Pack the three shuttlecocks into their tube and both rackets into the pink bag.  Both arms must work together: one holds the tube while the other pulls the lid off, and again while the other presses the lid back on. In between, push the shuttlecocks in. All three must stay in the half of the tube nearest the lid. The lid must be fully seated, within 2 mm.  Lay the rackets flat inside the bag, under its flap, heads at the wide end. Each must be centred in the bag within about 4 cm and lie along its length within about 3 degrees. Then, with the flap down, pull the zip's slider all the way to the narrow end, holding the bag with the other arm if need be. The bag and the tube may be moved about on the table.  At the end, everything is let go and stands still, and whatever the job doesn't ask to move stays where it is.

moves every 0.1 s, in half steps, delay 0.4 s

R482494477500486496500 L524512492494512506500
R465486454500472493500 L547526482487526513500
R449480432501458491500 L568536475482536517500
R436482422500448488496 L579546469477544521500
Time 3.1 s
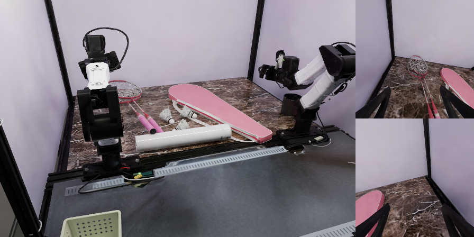C529 R616609572483510598596522514095 L424580503477526594593476529095

R445506441494458487500 L564532474482536517500
R442522442489456484494 L561538475481536519500
R438526437486454481500 L565540472481538519500
R448514443490460486500 L556534479483532515500
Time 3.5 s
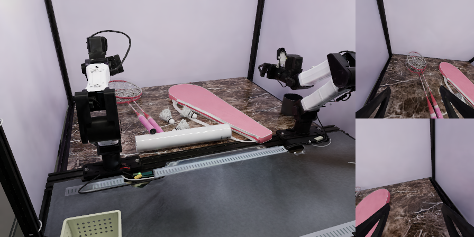C529 R613603566474505596595521525095 L429583501485531594596481522095

R443498437494456487500 L561536475482534517500
R440486434497452486500 L562538473481536519500
R447484445498460489500 L551530476485530516500
R444468436504456490500 L550530473484530518500
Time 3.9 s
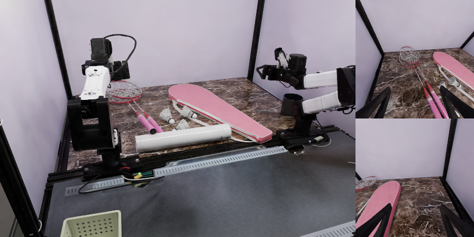C529 R606603557456508589589516542089 L438587497498537593599490506095

R441468429505452489500 L551530471485532519500
R452470441504460490500 L544522476488528516500
R449466435505458492495 L548524473487530518500
R446470428504454490495 L549526474485530519500
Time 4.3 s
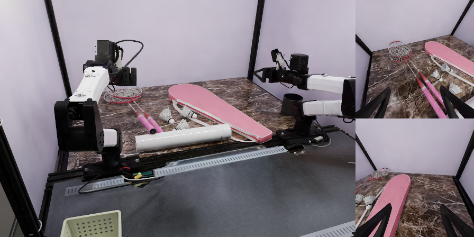C529 R600603549441513580581513558089 L447592494511546588599496489095

R453472437505460492500 L542520479488524519500
R450468433505458492500 L546522480487528520495
R451470428506456490500 L542520479487526520495
R459470438507462493500 L534512484492522516500
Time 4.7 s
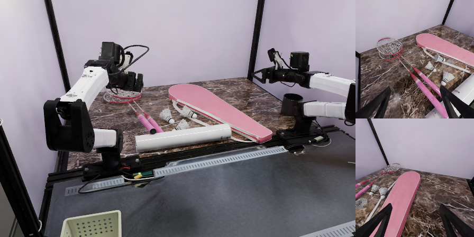C529 R593602541428516567569510572086 L456597490523553582596501473095

R456472434507460493500 L542512482491526518500
R454478431505458492500 L545508481491528518500
R458478440504464493500 L536502485493522515500
R455478436504460493500 L544504483492526516500
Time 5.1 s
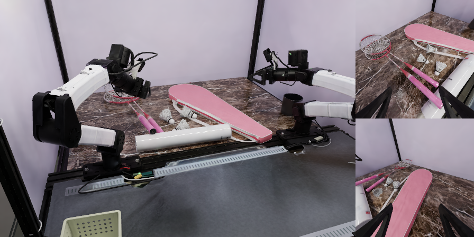C529 R585600531417520551554507584084 L465603486531563571590505457091

R454480435505460492500 L545506481492528516500
R462480445504466493500 L539498487496524514500
R456478439504462493500 L547504485493528515500
R456478439506462494500 L548506483491528514500
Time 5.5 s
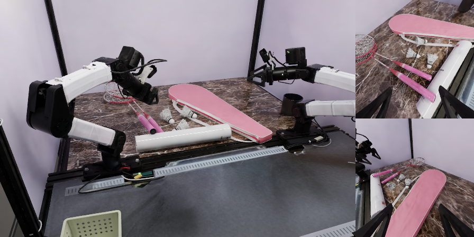C529 R579600522409523535537504593084 L472608483536571561582507443091

R463476450505468496500 L541498488495524511500
R458476440506462494500 L547502485493528512500
R457474442508462495500 L550510484491532514500
R462472448507466497500 L542500486495528508500
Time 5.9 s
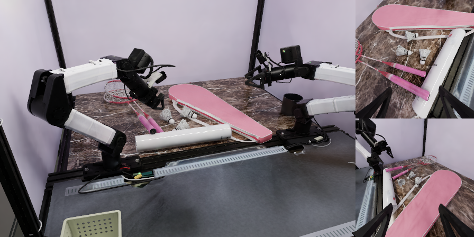C529 R573600513405527518519503598084 L479613479538578550572508432091

R459474441507464497500 L548510483492532509500
R459474441506464499500 L551516483489536510500
R466468452506470502500 L546508487491530506500
R477470469505480503500 L549512486491532506500
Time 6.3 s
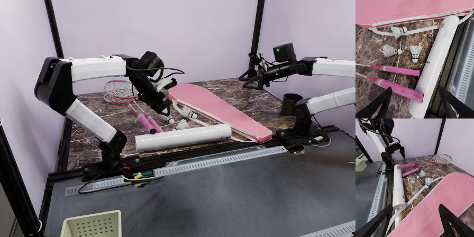C529 R566600504405532500501503600084 L486618476536585538561508422091

R490470489505490508500 L544506487494530501500
R494466494504492509500 L547508490494530501500
R496466495504494509500 L542502493496526500500
R496466495504494509500 L540496497497522498500
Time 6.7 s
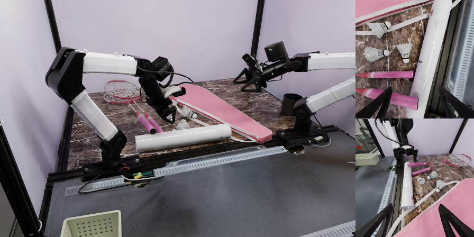C529 R561601496408537485485503599084 L491625474533591526549507413091

R496470495503496507500 L539490499499520494500
R497482498502496504500 L539490499499518494500
R498492499 L534492498499518494500
L533492500499516494500
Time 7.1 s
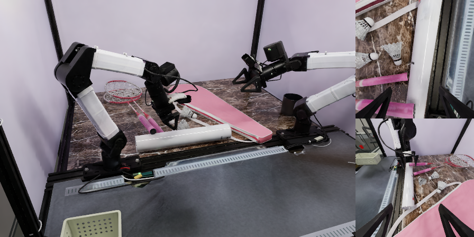C529 R561600495408536483483502599084 L494630471530594517539504408091

R500506500 L533490500499516494500
R499506502 L535490501497516493500
R499504502 L533488500499514494500
L528484501500510493500
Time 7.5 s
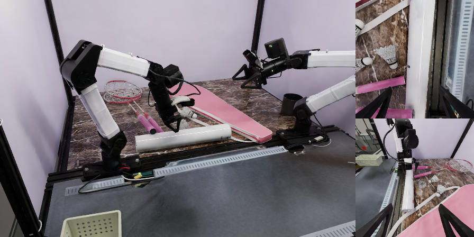C529 R560596495408534482481500598084 L497632470529595512533502406091

L524480503501508491500
L521476504501506491500
L521476504501506491500
L520478506503506492500
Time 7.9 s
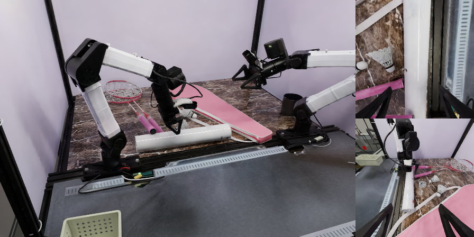C529 R560596495408534482481500598084 L498634470528596509529500404091

L515482502502504494500
L507492500
L504498498
hold
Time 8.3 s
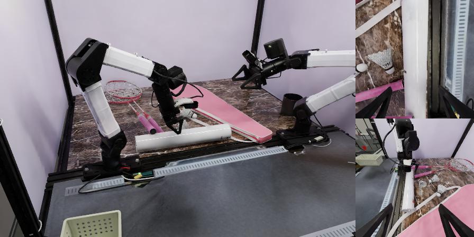C529 R560597495408534482481500598084 L500633470530595509527500404091

hold
hold
hold
hold
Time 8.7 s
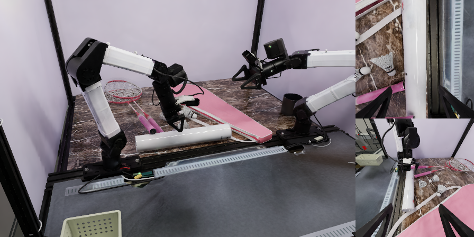C529 R560597494408534482481501598084 L501631470532594508526500403091

L509518501
L519536500501498498500
L526554504
L525570506
L517582506
L516584508
L518578509503494499500
L517572511503494499500
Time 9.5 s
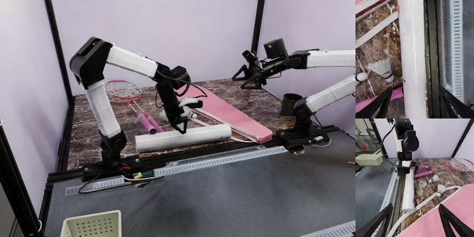C529 R560597495408534482481501598084 L505634470533594508524500403091

L509552508504494498500
L500534507503494499500
L491518504503494499494
L488514500502494501494
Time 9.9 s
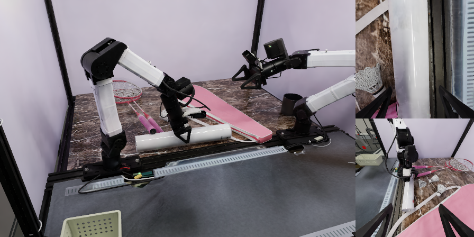C529 R560597495408535482481500598084 L509646471532594507523499403091

L485516498501494503488
L483516496500494504488
L483514496500494504488
L488508500501496503488
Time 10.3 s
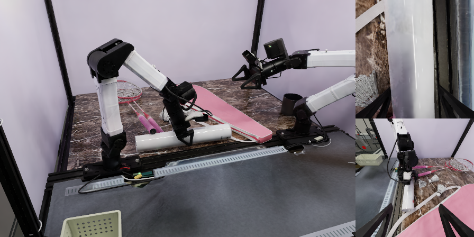C529 R560597495408535482481500598084 L511649472534594508524499403087

L492504502502498501488
L496500502502498501488
L497498501502500501488
L497498501500500500488
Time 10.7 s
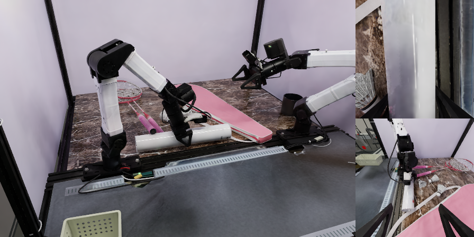C529 R560597495408535482481500598084 L510651471533594508525499403071

L498498499500500500488
L498498499500500500494
L498498499500500500494
L508498479500500500494
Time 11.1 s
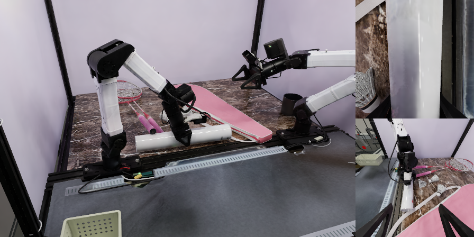C529 R560597495408535482481500598084 L509651472533594509526500403063

L519496460500500500504
L528494442
L534492436
L525460457
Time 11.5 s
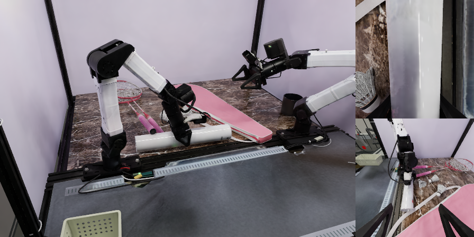C529 R560597495408535482481500598084 L509651472533594509526500403062

L518428476500494500500
L505394503500494496500
L503372518503496492500
L491386544505500482500
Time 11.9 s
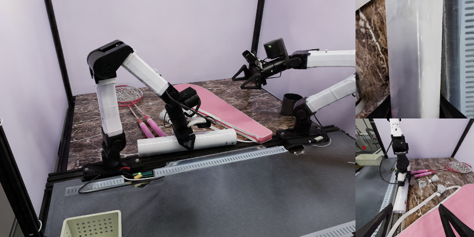C529 R560597495408535482481500598084 L513651462533594507523500403063

L475410562505504477500
L472440563505506477500
L478452557506512475500
L488460545505518473500
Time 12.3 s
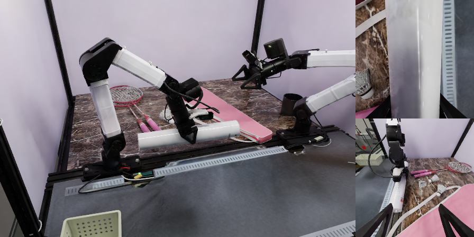C529 R560597495408535482481500598084 L514639461535593509525500403063

L489464543505520473500
L495468537507518474500
L506468532507520474500
L510468525507518474500
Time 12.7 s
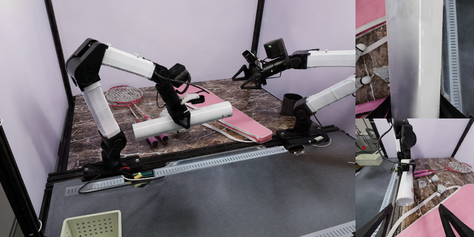C529 R560597495408535482481500598084 L508630472543589514529501404063

L511470524508516477500
L512472522507514478500
L512472519507514481500
L512472519507512481500
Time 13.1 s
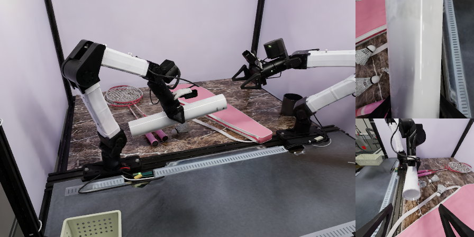C529 R560597495408535482481500598084 L504628478550585513526499404063

L510472521507510481500
L512472519507510481500
L514474516506510483500
L514476511507510485500
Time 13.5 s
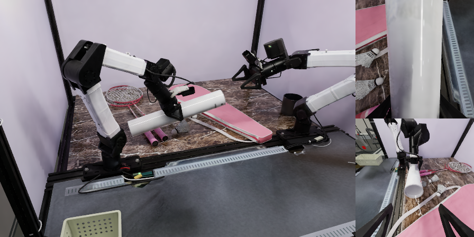C529 R560597495408535482481500598084 L503627481555583512524499403063

L516478508506510487500
L516480508505508489500
L516480508505506489500
L516480508505506489500
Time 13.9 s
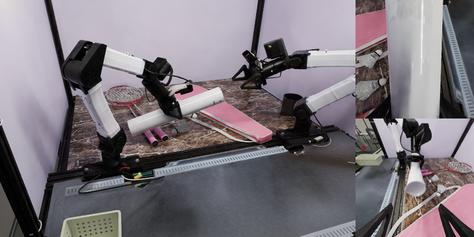C529 R560597495408535482481500598084 L503626483558581513523499403063

L514482509505506489500
L509484508503504492500
L507488507503502495500
L505492503
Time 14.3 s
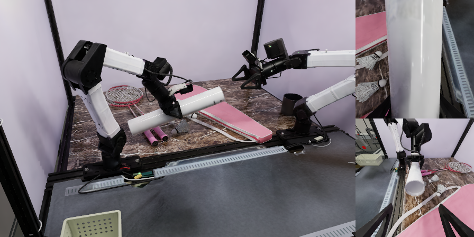C529 R560597495408535482481500598084 L503625482559580512521499402063

L505492503
L503494502
L503494502
L503494502
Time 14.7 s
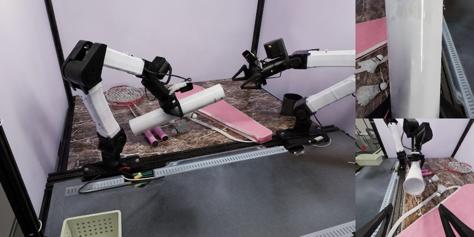C529 R560597495408535482481500598084 L504624483562577512519499402063

L503496502
hold
hold
hold
hold
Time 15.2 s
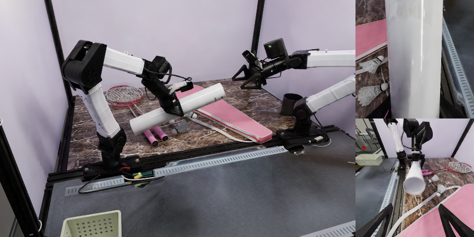C529 R560597495408535482481500598084 L504623484563577512519500402063

R481506493500504500500
R462514485
R447518483500506500500
R438524489500510500500
R442524501499512502500
R447520505501512503500
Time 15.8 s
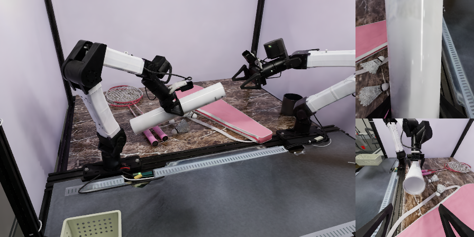C529 R559597494408535482481500598084 L505623484563577512519500402063

R454518506500510504500
R457516501500508504500
R469510500498506506500
R483506501498504506500
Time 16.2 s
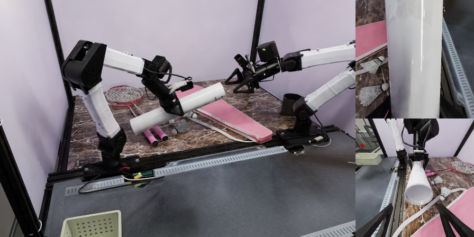C529 R551600491409537482481500598084 L505623484563577512519500402063

R493498503498504506500
hold
R499506502499502502495
R500506500499502502495
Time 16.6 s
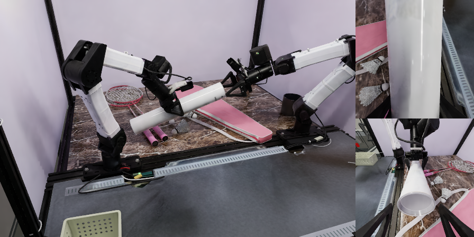C529 R546603491409538484483500599084 L505623484563577512519500402063

R500508500499502502492
R501510498498500499492
R501510498498500499492
R501504498500500500492
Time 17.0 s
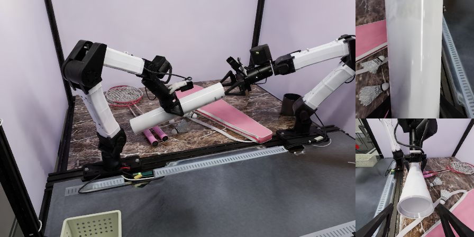C529 R545602491408536485484500599081 L504623484563577513520500402063

R501504498500500500492
R501504498501500498492
R501500498501500498492
R501500498501498498495
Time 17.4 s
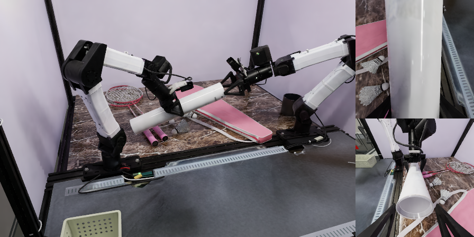C529 R545602491407535486485500599071 L504623484563577513520500402063

R501500498500498500495
R514496500500498500506
R527490503
R544488513502498494500
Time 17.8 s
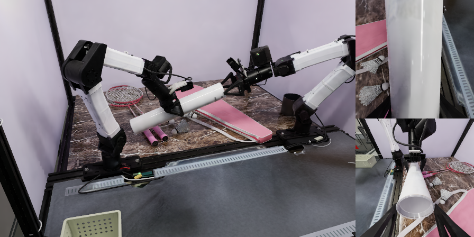C529 R545603491407535486485500599066 L504623484562577513520500402063

R554490523501498487500 L497502498
R558504551502498471500 L507510471493486500500
R551508568505498458500 L525510449492474497500
R536502551504494464500 L524510451494474498500
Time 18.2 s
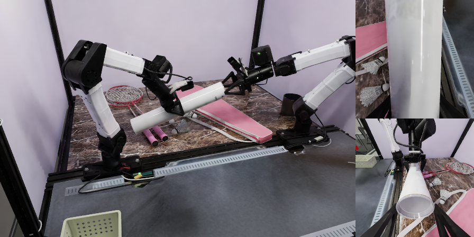C529 R546601491407534486485500599066 L505622484563576513519501402063

R536514544504490460500 L530506446496464495500
R541528540503488454500 L532504457497452493500
R537518535501488461500 L525508468497454493500
R533518545503492462500 L530506460497452493500
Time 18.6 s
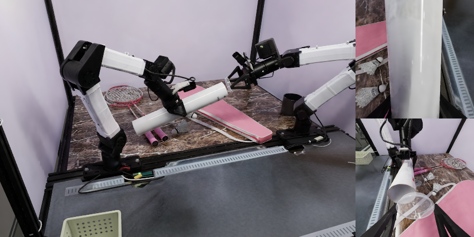C529 R553599501410542491490498599066 L508623479563577513522499402063

R533530542502490459500 L530504467498442492500
R528522534501490465500 L525504476500448493500
R521528542502492463500 L529506466499448490500
R518540542505494458500 L527510472498440492500
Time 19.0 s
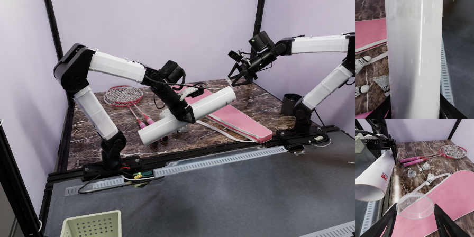C529 R556602509420559492489498599066 L514623469561577518533496406063

R516534538505496465500 L522512483500446493500
R512544545506498461500 L531506470500446493500
R509552549507500459500 L538490477501440487500
R505540544505500465500 L535478486504446486500
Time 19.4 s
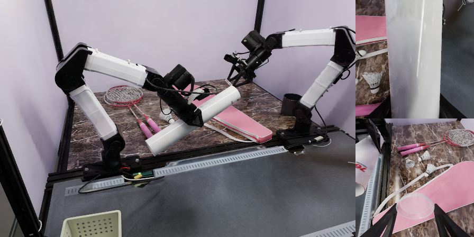C529 R558606515431572490485500599066 L520623460559576527549493413063

R503548547507500462500 L537484471504448486500
R506550546507500459500 L529490473504442490500
R502536542507500467500 L522492481504448493500
R504546543506498461500 L525494468504448493500
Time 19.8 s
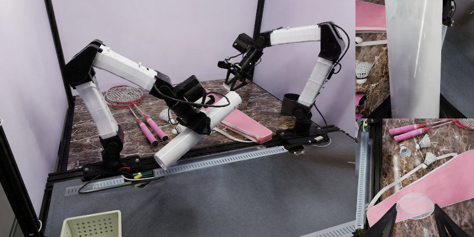C529 R557614522446583491484500599066 L526626451553577536564491424063

R505552541505498458500 L518494471504444493500
R502538534505498465500 L513492482508450495500
R505544534505498463500 L515494476508454495500
R510538530504498464500 L504496483509454496500
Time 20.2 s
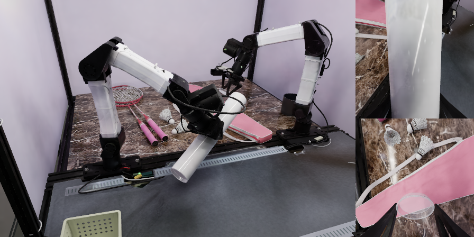C529 R556622529460592495486499599066 L534626442548577543577487437063

R506532532504498464500 L507492485509456496500
R508528524502498471500 L502492489511464498500
R514524516501496472500 L493494496512470500500
R517516511499496476500 L491490504513474501500
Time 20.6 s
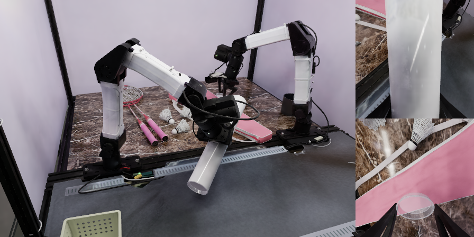C529 R554630535475597498486498599066 L540627435541577549587484453063

R512512510500498478500 L492490505515476502500
R514512509498498480500 L492490505515480502500
R513512506498498480500 L490492505515482502500
R513510506497498482500 L490490505515484502500
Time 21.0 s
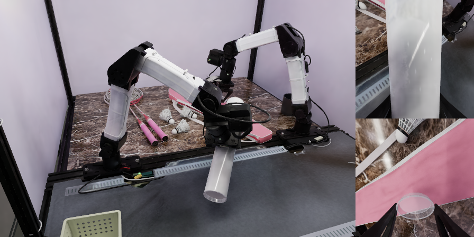C529 R553635540486599501485497599066 L543627430534578553593481467063

R513508506497498482500 L492488505515486502500
R514508504496498483500 L494488506517488504500
R514504500495498485500 L490490512517490504500
R515500495496498488500 L485490516518494505500
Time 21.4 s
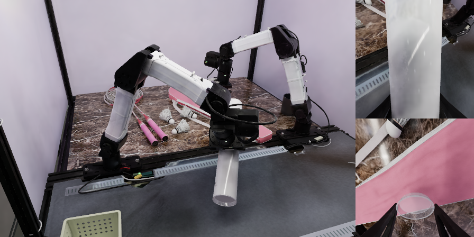C529 R552638542492600502485496599066 L545627427530578555595481476063

R516498494495498490500 L483490520518496505500
R516496494495498490500 L485488519518498505500
R515496495495498490500 L487488520517498504500
R513496494494498491500 L488488519517500504500
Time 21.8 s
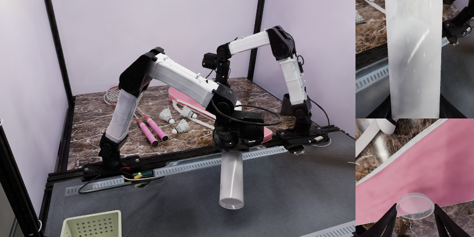C529 R552639544496600503485496599066 L546627425528578556596480480063

R513498494495498492500 L489488517515500502500
R513500494497498493500 L493490512513500501500
R510500495 L495494508509500501500
R506500499 L497498505
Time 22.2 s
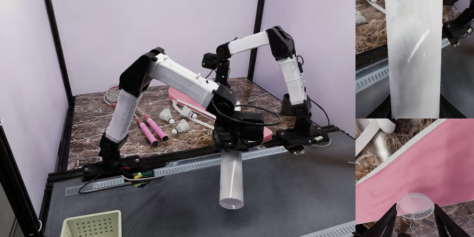C529 R552639544497600503485497599066 L546627426527577557596481481063

hold
hold
hold
hold
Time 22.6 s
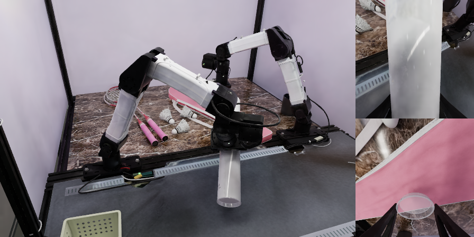C529 R554639543500600501484499599066 L545626427526574562596482480063

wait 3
L497504501
L497504501
L497504501
R499520502 L497504501
R499540502 L497504501
R500550500 L497504501
R504558498
R504544498
R504528498
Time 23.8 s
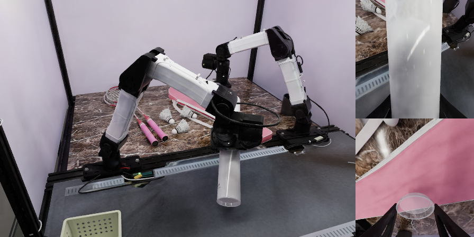C529 R554639543500600501484499599066 L545625427526573563596483480063

R504516498498500499519
R505514496498500499519
R508512495497500498515
R508512495
